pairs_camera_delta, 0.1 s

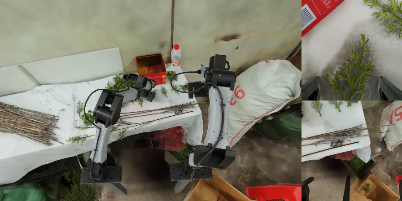R 232 -35 781, 0 13 99, 100 -3 0, 98. L -6 -41 1152, 37 3 93, 82 46 -34, 66. Camera 938, -3 -57 -82

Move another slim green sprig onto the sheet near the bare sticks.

R: position x=+0 y=+0 z=+0 | L: position x=-1 y=+3 z=+1 rotation rx=-0.8 ry=-0.2 rz=+0.2 grip=-40
